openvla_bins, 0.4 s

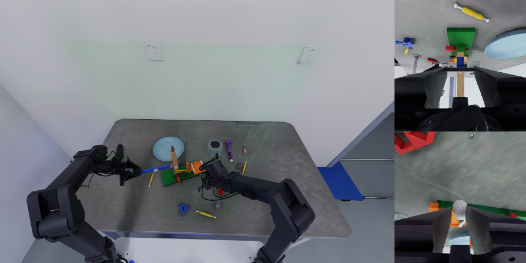R 49 257 854, -33 25 91, -82 40 -41, 17. L -289 191 781, 71 28 64, -34 -66 67, 40. Camera 849, 0 -70 -71

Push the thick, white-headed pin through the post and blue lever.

128 128 128 128 128 128 0 133 128 130 128 128 128 0
